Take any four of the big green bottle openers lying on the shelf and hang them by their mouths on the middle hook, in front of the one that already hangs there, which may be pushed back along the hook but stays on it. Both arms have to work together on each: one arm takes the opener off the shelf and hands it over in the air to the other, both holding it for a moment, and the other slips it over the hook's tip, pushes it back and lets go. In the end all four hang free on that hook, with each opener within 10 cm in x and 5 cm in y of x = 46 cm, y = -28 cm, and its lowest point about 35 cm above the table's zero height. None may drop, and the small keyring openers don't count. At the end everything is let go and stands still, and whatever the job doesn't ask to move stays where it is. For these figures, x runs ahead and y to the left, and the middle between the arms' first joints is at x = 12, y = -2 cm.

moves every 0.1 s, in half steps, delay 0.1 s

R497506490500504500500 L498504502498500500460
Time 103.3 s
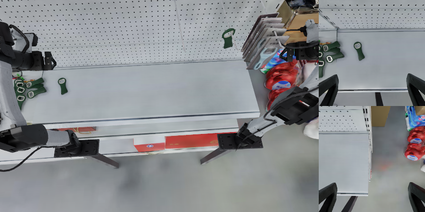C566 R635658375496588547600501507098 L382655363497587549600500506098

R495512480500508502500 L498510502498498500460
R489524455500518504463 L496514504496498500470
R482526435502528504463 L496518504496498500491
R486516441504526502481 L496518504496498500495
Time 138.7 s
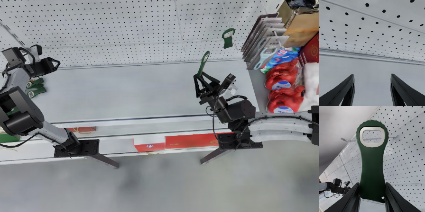C566 R534644345444462574561541567035 L366696392518568571594466508052

R542506497517514481490 L422550463471502520500
R534508498513510483490 L438546468475502516500
R534506498513510483490 L440550462471504514500
R532506496513510481490 L439552456469506514500
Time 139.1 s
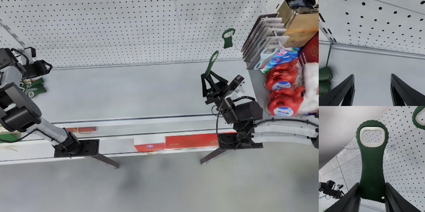C566 R540641345447459574567534566035 L355699389510575565596477513052

R536508494517512479490 L427554451467504514500
R524512496513508481490 L443548456471504512500
R524510496515508481490 L447548451469506510500
R522512495515508479490 L445548446465510510500
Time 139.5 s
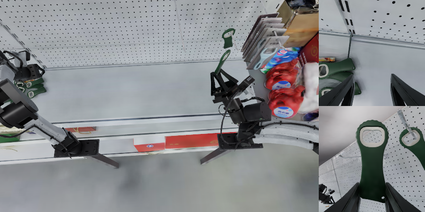C566 R548638344451455575573527564035 L343703384502582557598487515052

R530506494517508479490 L433550442463510510500
R522508493513506481490 L449548447468508506500
R516510495511506479490 L456550439466510502500
R516512497511506479490 L456550433462512502500
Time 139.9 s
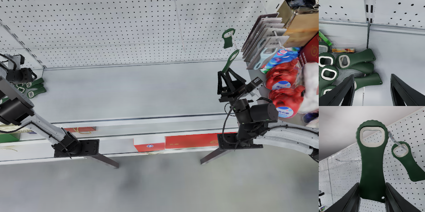C566 R554636344453451574578518560035 L333706378496588547599496515052

R522506499513508481490 L442550428458512501500
R516506497511504485490 L462546440464510500500
R506508500507504484490 L468546434462514496500
R504506504505504484490 L471546426460516494500
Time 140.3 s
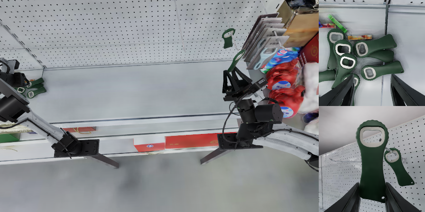C566 R559635344455450574582510556035 L323709371492594534599503512052

R507502508505506486490 L461546419458516493500
R508498504504504492490 L476542432464512492500
R506492500504502496490 L490540435465514488500
R504492500504500496490 L498536442467514484500
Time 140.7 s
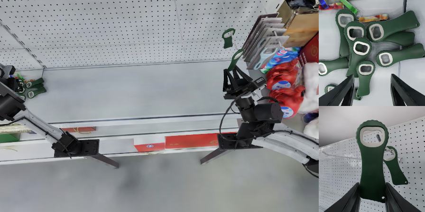C566 R560637347456452576586503551035 L315712364491597522599507507052

R504492502502502498490 L495536444469514484500
R504492502 L496536442471512484500
R500494502502500498490 L503536446473510484500
R500494502 L509532454477510483500
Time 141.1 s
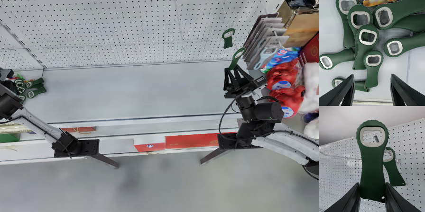C566 R561636347457452577587502549035 L310713359492599513600508502052

R500496502500500498490 L510530461479508483500
R500494502 L510530461481508483500
R500494502500500498490 L510530461481506483500
R500496504 L510530461481506483500
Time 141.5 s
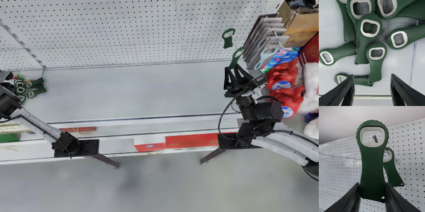C566 R561636348458453578588501548035 L309714356493599507600507498052

R498496502500500498490 L512530467481506483500
L516530471485504483500
R498496498 L520528475487504483500
R500496498 L521528477489502483500
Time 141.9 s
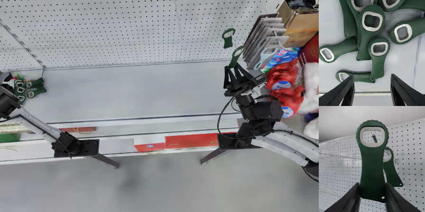C566 R561636349459453578588500547035 L307714354494600504600506496052

R500496498 L521526477489502485500
R500496498 L519526479489502485500
R500496498 L517524481491502487500
L513516487493500490500
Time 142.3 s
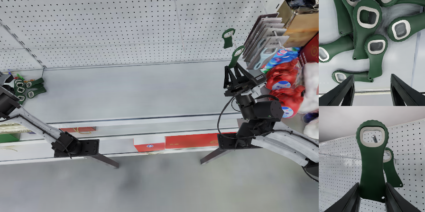C566 R561636349459453578588500547035 L309716352497600501600503496052

L508506493
L504500498
hold
L498496502
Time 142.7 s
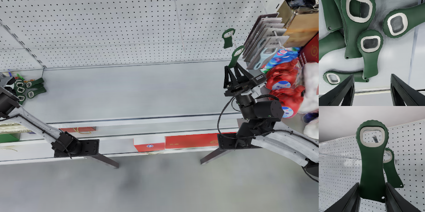C566 R561636349458453578588499547035 L310718351501600498600499495052

L498498502
hold
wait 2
R502498502 L498512500502500502496
R501496508498504500490 L498524498
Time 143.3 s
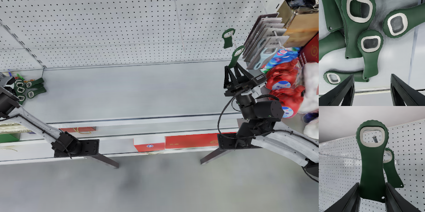C566 R561636349458453578588500548035 L310718351501600499600499495052

R499498514498506498490 L496546496502502500500
R497500518496508496490 L497562492
R498512526495510492490 L494566494500504500500
R500516528495512492490 L496566498
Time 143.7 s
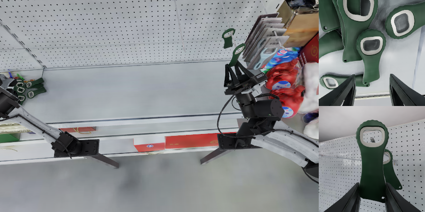C566 R561635350459454579589500545035 L310722350501600499600499495049

R500516538494512494490 L498552500
R493518546494510494490 L498538502
R490512564500508498490 L500524500
R490502571506502504490 L500518500
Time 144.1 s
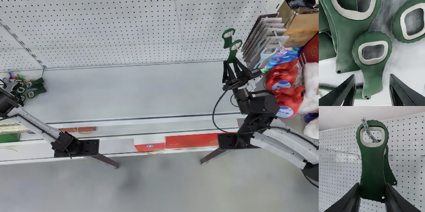C566 R561639357464460584592497538035 L309729350501600499600499494049

R490490571511498511490 L504518498
R486486561513494511490 L506516496
R485486541513492511490 L506516496
R490486531513494509490 L506516496
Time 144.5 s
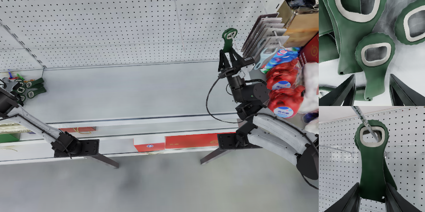C566 R560640371467458585594497535035 L309729350500600499600500494049

R492488526511496509490 L506514496
R495492524510498507490 L504510498
R497492520508498506490 L502504500
R499492514508500504490 L500500500
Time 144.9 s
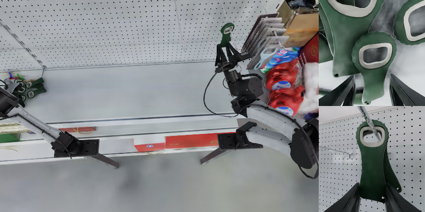C566 R559640377467455583593498536035 L309731350501600498600499494049

R499494512508500504490 L500500500502500500460
R499494512508500504490 L500500500502500500460
R499494514508500504490 L500498500502500500470
R499496516508502504490 L500498500502500500471
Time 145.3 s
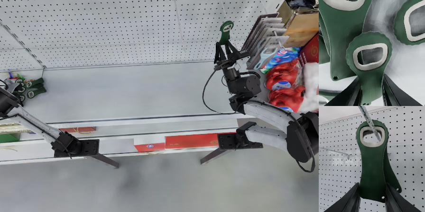C566 R558640379468453582593498536035 L309731350501600498600499494030

R499496510506502504490 L500498500502500500471
R500496504506500502490 L500498500502500500471
R502496498
R502496498
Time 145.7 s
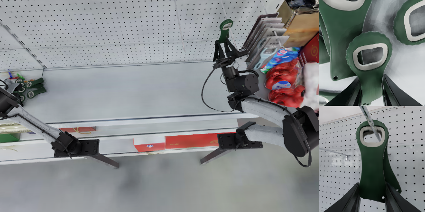C566 R558640381468452582593498535035 L309731350501600498600499493030

hold
hold
hold
hold
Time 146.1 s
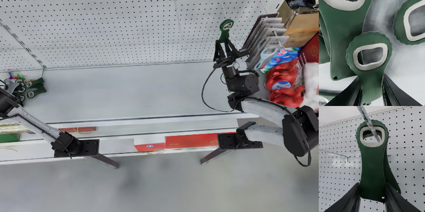C566 R558640381468451581593498536035 L309731350501600499600499493030

hold
hold
R500504502
R500504502
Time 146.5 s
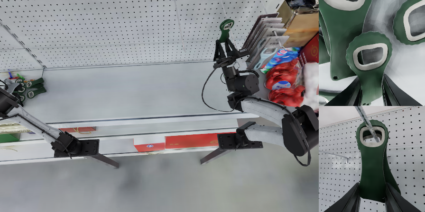C566 R558639381468450580593498536035 L309731350501600499600499493030

R500504502
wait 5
R500504500498502500527 L500490500
R500504500498500500527 L500478500
R500504500498500500524 L504456504
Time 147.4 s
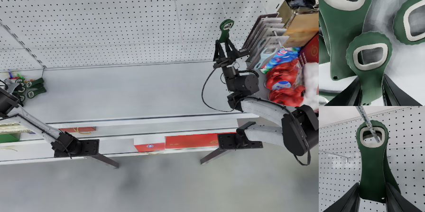C566 R558639381468450581593498536048 L309731350501600499600499493030

L508432506500498500490
R505514490 L524422528506494498490
R509524481 L539414549514492499490
R509524479 L539428547514490499490
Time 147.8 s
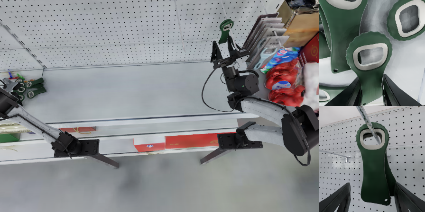C566 R558641381468451581593498536061 L311727349503600499600497495030

R506522472500500504500 L555442557516490495490
R504518466500498506500 L566456562517488489490
R500524460498496508500 L576462565519486487490
R490518463493490512500 L584462565519486485490
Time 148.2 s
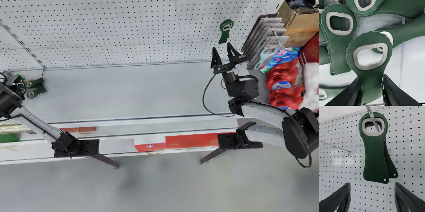C566 R559646377467453582593499536061 L318721357505600506600495498030

R478512471487488515500 L586460565521484483490
R467514478483484517500 L582458567523484485490
R475518488483490511500 L557462554519486489490
R474522494479490511500 L559462554521488487490
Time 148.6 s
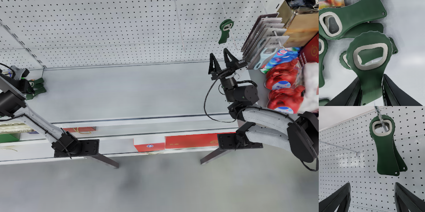C566 R555647372464454581590507543061 L331719365513598514599487502030

R468522492475488512500 L563460554521488485490
R459520487473482514500 L579458557523488483490
R470512492481488513500 L563460550519492487490
R470508496481488513500 L567458552519492485490
